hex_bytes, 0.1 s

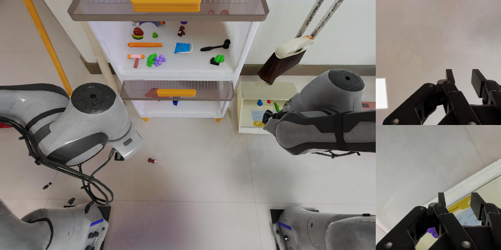R 330 623 275, -1 100 10, -80 -7 59, 43. L -226 583 199, -16 98 7, 3 -7 100, 33. Camera 711, -1 90 43, 100 1 0

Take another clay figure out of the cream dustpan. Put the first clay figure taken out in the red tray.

7577BE8078037B475F85879D7DE833810825890A06
